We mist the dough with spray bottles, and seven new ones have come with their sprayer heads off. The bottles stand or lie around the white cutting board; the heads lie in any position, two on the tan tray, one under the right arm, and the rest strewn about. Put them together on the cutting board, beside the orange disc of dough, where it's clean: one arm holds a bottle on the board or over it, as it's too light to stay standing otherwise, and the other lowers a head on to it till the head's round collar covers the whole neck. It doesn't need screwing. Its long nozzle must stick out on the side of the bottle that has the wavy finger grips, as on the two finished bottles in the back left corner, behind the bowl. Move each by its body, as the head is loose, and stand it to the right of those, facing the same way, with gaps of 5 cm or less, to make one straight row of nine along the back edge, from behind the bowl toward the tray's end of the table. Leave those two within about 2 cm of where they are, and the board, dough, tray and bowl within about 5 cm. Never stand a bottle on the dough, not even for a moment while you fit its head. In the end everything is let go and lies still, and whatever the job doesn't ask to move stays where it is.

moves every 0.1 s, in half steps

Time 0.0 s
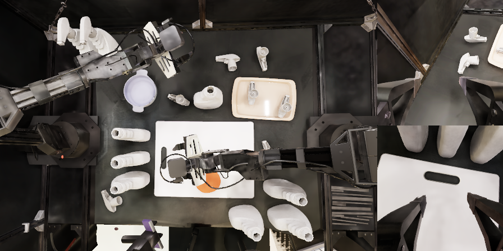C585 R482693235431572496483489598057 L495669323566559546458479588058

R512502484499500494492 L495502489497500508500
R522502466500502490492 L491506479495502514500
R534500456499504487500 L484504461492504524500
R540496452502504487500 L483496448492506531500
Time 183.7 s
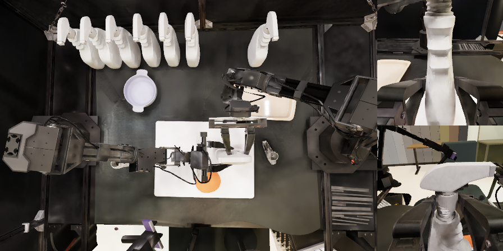C585 R528655235501498400400501499030 L531683236598521500500500600037

R504518505
R504522505
R504524505
R502524504
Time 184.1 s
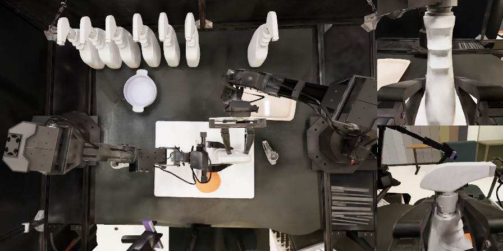C585 R529658236501497400400501499030 L530684236598521500500500600037

R502518504 L502496501
R503508502 L503496500
R503504502 L503496502
R502504504
R503504502
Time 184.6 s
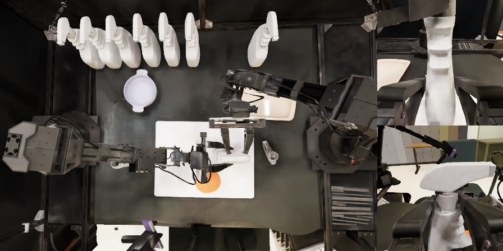C585 R529659236501498400400502499030 L530684236598521500500500600037

R502502504 L502496501
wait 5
L502498504
hold
hold
R500500500500500500518
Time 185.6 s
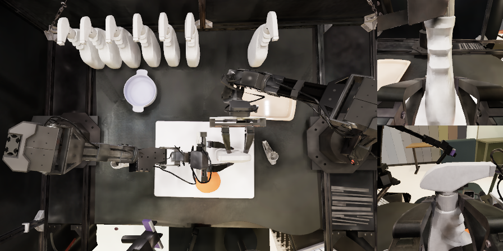C585 R529659236500498400400503500031 L530684236598521500500500600037

R500500500500500500518
R500500500500500500516
hold
hold
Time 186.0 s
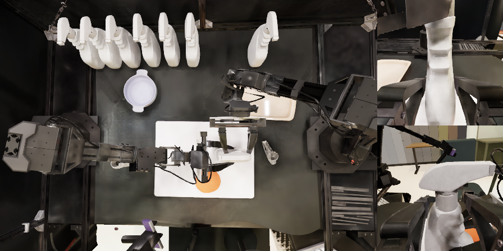C585 R529659236500498400400503500047 L531683237598521500500500600037

hold
hold
L500502497
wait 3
R500500520 L500502497
R499502542
R508512553503502502500
R516524553506504502500
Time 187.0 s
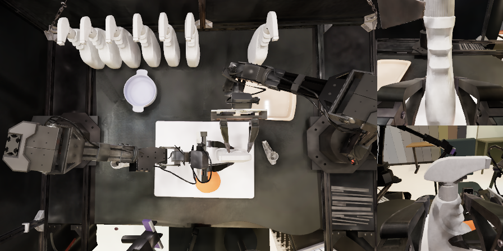C585 R530660242499499400400502501047 L531683237598521500500500600037

R536538536508504503500
R549548521509506504500
R547544510508504503500
R550542506508504503500
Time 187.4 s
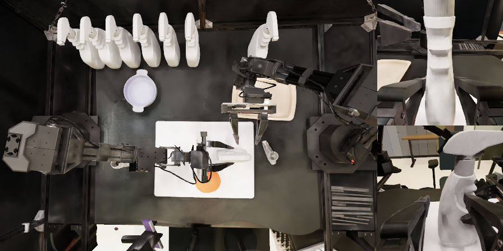C585 R538668246496503400400499504047 L531683237598521500500500600037

R556548504506504502500
R549544504504506501500
R550546502504506501500
R554552500504506501500
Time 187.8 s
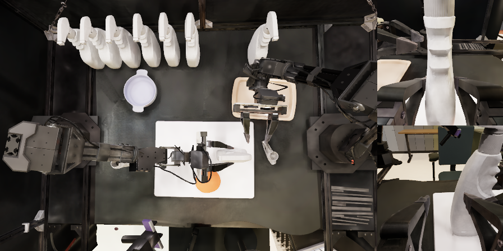C585 R547675247493506400400496507047 L531684237598521500500500600037

R542538501
R540540499503504500500 L499482502
R548548495502506497500 L498464506
R545548496502506497500 L494458535501486498490
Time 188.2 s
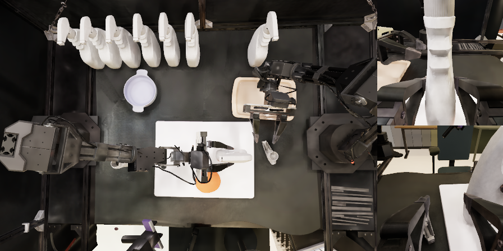C585 R554682247490509401401495510047 L530681237598522500500500600037

R537542497501504496500 L490462565501476498490
R522528494 L491478563501476498490
R519526494499502494500 L488488571500474500490
R519526494 L486492581500470500490
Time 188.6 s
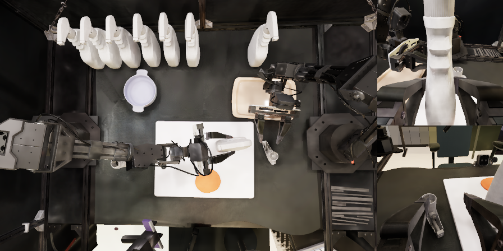C585 R558687247488510401401496512047 L530677247597521514485500599037

R518524496501502496500 L484492580500470500490
R519526494 L482494586500468500490
R522528494501504496500 L483494589502464501490
R519524494 L485494578502468501490
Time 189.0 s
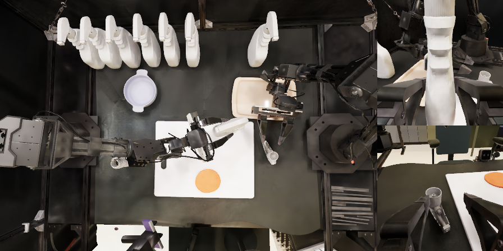C585 R561691247486512402401496514047 L528677261592522533467500594037

R519524494499502494500 L487490579500468500490
R517526493499502494500 L488490585500466497490
R517522493 L490492575501470498490
R516522492499502494500 L491498577500468500490
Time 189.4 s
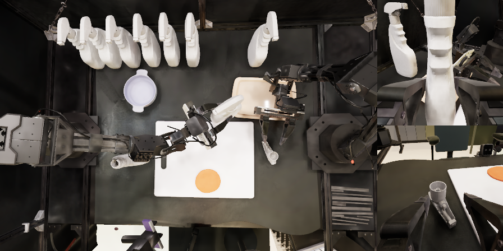C585 R563694246485513402401497515047 L526675273585521549450501586037

R517526493500502493500 L490504582502464501490
R515522493 L490506569502470501490
R515522493 L489506573502468501490
R516524492499502494500 L490506579500464503490
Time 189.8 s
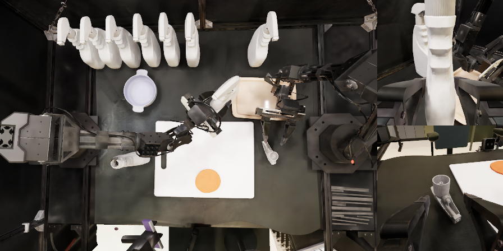C585 R564697246484515402401498516047 L524674283575520562436501577037

R515520493 L491506567500472503490
R510514493 L488506571500470503490
R507508493 L488508578502464501490
R507504493 L490508565502472501490
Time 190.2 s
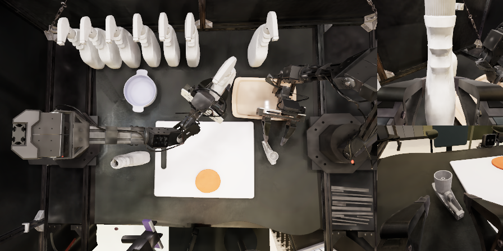C585 R565699246483516403402499518047 L523675297560521577421501561037

R507502493 L488506568502468501490
R507502493 L488508578500464503490
R505502496 L489506559500472503490
R504502498 L487506565500470503490
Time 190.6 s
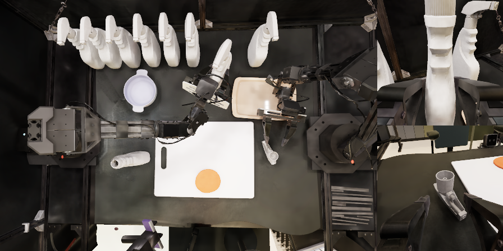C585 R566700245483515403401500517047 L521675308544521587411501545037

L487508572502464504490
L491506557502472501490
L487506562502470501490
L487506569502464501490
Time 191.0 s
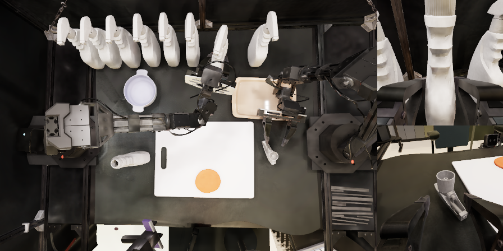C585 R566700245483515402401501517047 L520676316529521593405501530037

L488504553502474501490
L486504554502472501490
L488504551500472503490
L489504546500474503490
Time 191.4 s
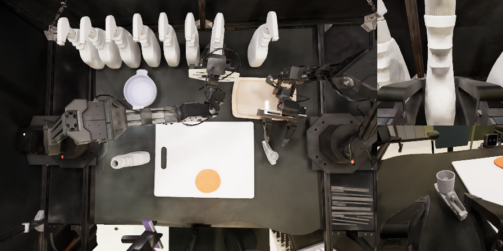C585 R566700245483515403401501517047 L518677325512522597401501512037

L488510541502478501490
L489514532502482501490
L492514521502488501490
L496512512502494501490
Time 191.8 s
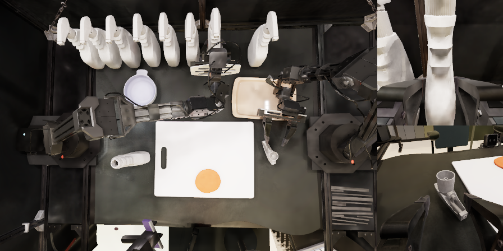C585 R566700245483515403401501517047 L516680330500522598400501500037

L499512509
L500512507
L500514507
L500514507
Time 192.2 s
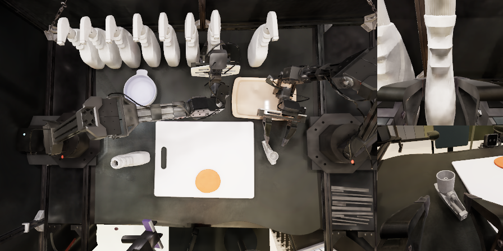C585 R566700245483515403401501517047 L516683330499522597400500499037

L500512507
L500506507
L500500507
L500498507
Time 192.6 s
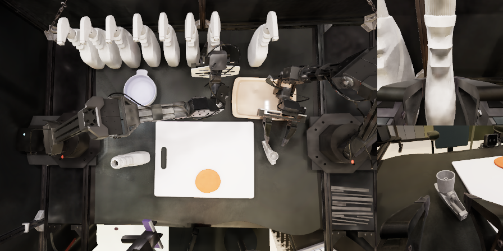C585 R566700245483515403401501517047 L516685330499522597400500499037

L500498507
L500498507
L501496506
L499498504
L499500504
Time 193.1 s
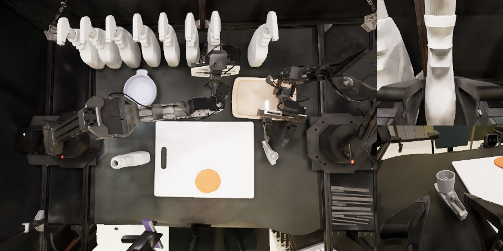C585 R566700245483515403401501517047 L516684331499521598400500499037

hold
hold
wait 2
R497504490498504503500 L500502500
R495510484494510505500 L499510502
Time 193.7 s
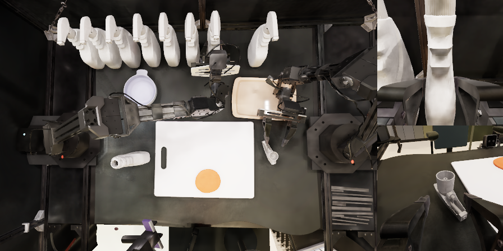C585 R566700244482514403402500519047 L516685331499521598400500499037

R494512474491512506500 L500508500
R494514471491512506500 L500504500
R491510461493508503500 L500502500500500500514
R488508452 L500502500500500500513
